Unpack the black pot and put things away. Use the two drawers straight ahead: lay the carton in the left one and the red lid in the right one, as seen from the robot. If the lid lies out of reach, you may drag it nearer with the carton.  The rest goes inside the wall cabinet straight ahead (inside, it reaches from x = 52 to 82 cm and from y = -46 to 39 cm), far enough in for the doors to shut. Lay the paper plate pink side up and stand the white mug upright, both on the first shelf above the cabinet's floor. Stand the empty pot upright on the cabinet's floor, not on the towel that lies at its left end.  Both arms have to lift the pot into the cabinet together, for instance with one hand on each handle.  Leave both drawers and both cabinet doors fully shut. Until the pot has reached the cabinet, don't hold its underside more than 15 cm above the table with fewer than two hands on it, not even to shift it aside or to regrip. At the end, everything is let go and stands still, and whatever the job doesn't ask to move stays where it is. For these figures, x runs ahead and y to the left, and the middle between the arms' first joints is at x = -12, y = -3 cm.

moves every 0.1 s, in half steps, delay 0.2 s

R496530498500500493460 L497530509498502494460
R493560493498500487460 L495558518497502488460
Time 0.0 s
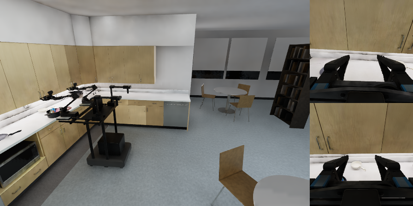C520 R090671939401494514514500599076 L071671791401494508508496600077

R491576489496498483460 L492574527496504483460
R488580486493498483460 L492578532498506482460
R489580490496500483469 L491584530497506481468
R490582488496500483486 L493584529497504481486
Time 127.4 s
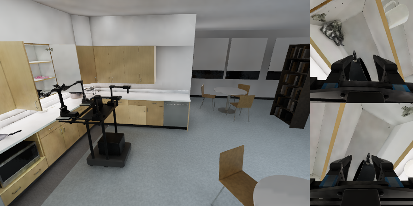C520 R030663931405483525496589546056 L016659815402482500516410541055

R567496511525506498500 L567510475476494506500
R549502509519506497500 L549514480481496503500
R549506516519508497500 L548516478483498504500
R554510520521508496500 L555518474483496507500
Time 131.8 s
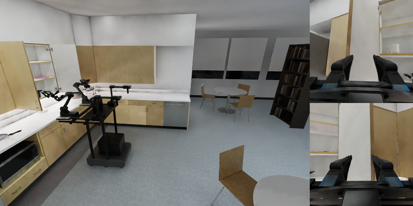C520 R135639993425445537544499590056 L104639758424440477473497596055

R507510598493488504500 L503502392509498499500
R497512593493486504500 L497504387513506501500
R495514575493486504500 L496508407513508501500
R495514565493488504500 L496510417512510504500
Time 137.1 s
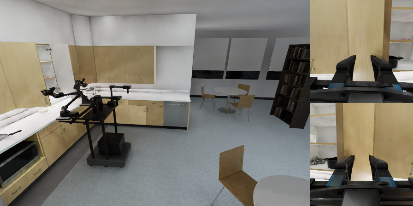C520 R115641962407463498499497600040 L087641782408464517519499598041

R475518452494498494500 L490506528
R473518451496496493500 L490504525502504499500
R465518451493498493500 L488502529501506502500
R463518448493498493500 L489504534504508502500
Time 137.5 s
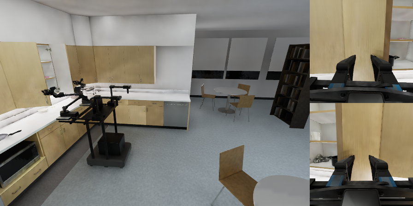C520 R110641951406467496497497600040 L086641788409465520522499598041

R463516450493496497500 L484510541506510501500
R462512453494494502500 L478514546506510498500
R459516460492494505500 L471518548506510491500
R457520464489494505500 L469522547506510487500
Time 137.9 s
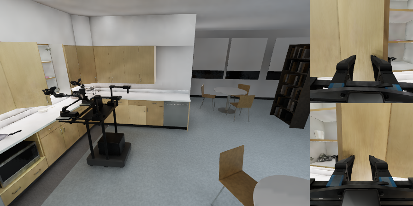C520 R104641940406468494495496600040 L084640794411461524526500597041

R454526470487496502500 L466518544501506483500
R452530474486498497500 L469510544499506484500
R450534478489500490500 L466506546497506485500
R450534478490502485500 L464506550496506486500
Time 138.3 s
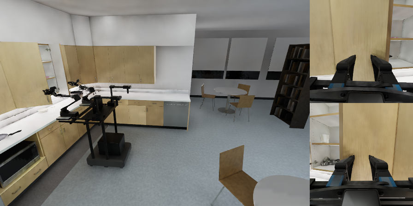C520 R099641931408461490491497600040 L080643802410467528530498595041

R447534477493504478500 L458506552497506488500
R446526473496504476500 L454506554500506488500
R444520470501502476500 L446508557501502490500
R444520470499500477500 L441506560502498492500
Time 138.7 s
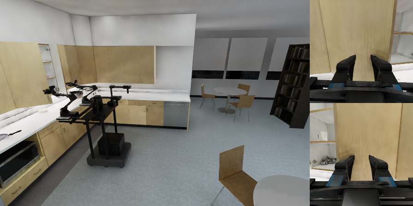C520 R092644926406466493493499600040 L074646810408476531533500595041

R458516480499500484500 L458500542
R451516477498500487500 L456502539502498496500
R439516473501500490500 L446498538499496496500
R428516463501498490500 L435502547495496496500
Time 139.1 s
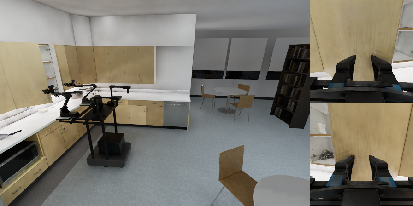C520 R084647922403477493493499600040 L065649820407481532533498594041

R424518464501500490500 L436500552498498497500
R419518467502502492500 L437500546499498498500
R417516468503502493500 L436498545497498499500
R439510476 L454494532
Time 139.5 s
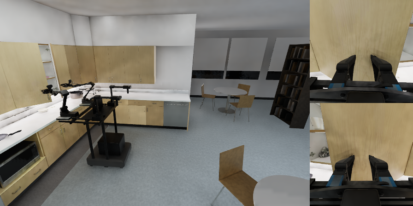C520 R073649916402483492492499600040 L055651827406486530530498595040

R438510479504502495500 L455490530498498501500
R429510480504502495500 L447486532
R419510479504502495500 L439488538498498501500
R439508483 L454484528
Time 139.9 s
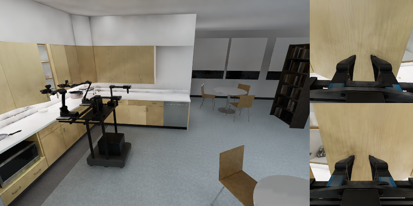C520 R061652912401487493493500600040 L045654833405490529529498596040

R437508484505502497500 L453484524499498503500
R430506484 L447484528499496503500
R420508481503504498500 L436486530
R440504485 L452482522499498503500
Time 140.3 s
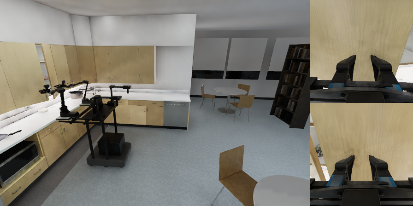C520 R049654909401490494494500600040 L035656839404492528528498596040

R439500487503504498500 L450480519499498503500
R429502490 L442480517498496504500
R419502489503504498500 L431480519498494504500
R439500495 L448476508499494503500
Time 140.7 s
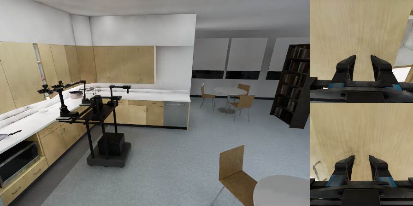C520 R037656907400492496496500600040 L025658844404495527527498596040

R439500502503504498500 L452476503
R430498506503504498500 L450476500501496502500
R419500508503506498500 L442478500
R439498509504504499500 L457474497501496504500
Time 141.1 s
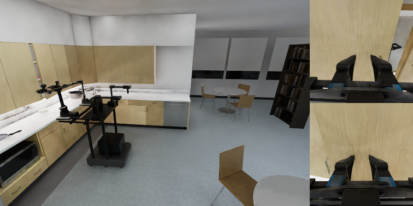C520 R026657904400495498498500600040 L016659848403497525525498597040

R496500512503502498500 L504478481498496501500
R545504514503500493500 L547482469497498499500
R568508515503500491500 L570480461498500497500
R556498513504500495500 L558476472
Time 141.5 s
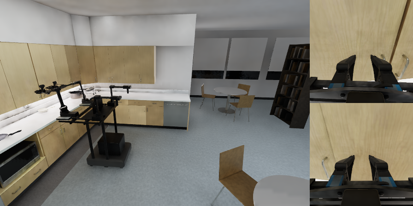C520 R018660905400498499499500600040 L010662848403501524524499597040

R553496511504500495500 L552478478500502500500
R551500505 L547484481498502501500
R551502505502498496500 L547480484498502501500
R545500504 L542480484
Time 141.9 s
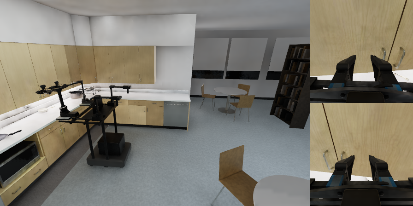C520 R026662907400503500500500600040 L018663844403505524523498597040

R538498504503498498500 L536482486498502501500
R533498502 L531480489
R528498503504498499500 L527478490
R527498501506498498500 L525482491
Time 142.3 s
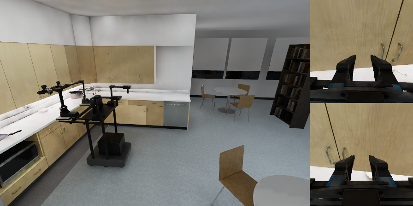C520 R032663908400506499499501600040 L024664842403508524524499597041

R526500502 L523482492499500503500
R526498500503498498500 L523480492
R520500501 L522478493
R516496502 L514478493
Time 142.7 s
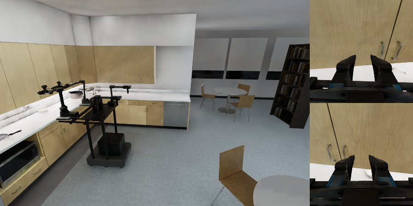C520 R036664908400507499499500600040 L027665841403509524524498597041

R510496501 L511478495
R510496501 L508478495
R507496500 L508476495
R507496500 L508476495
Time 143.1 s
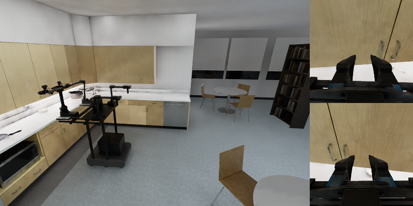C520 R037664908400508498498501600040 L028665840403509524524498597041

R507496500 L508482497
R504498499 L503490498
L503494501
hold
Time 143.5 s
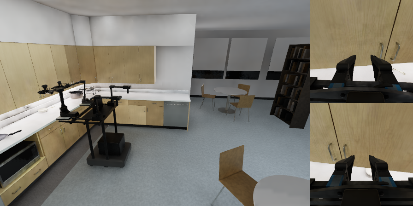C520 R038663908400508498498499600040 L029663840403507524524498597041

hold
hold
hold
hold
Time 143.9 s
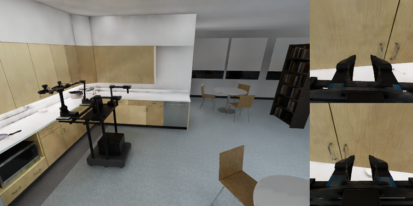C520 R038663908400508498498499600040 L029662840403507524524499597041

hold
hold
hold
hold
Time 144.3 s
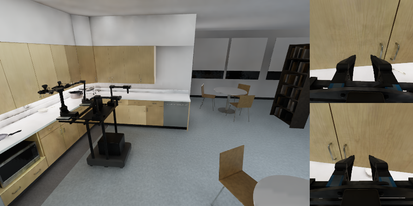C520 R038663908400508498498499600040 L029662840403507524524499597041

hold
hold
hold
hold
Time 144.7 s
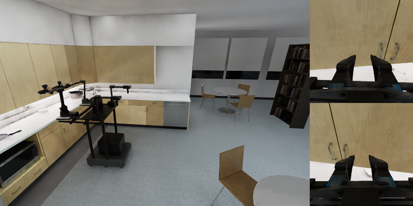C520 R038663908400508498498499600040 L029662840403507524524499597041

hold
hold
hold
hold
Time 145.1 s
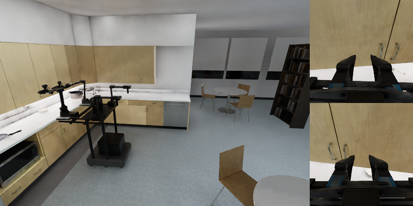C520 R038663908400508498498499600040 L029662840403507524524499597041

done
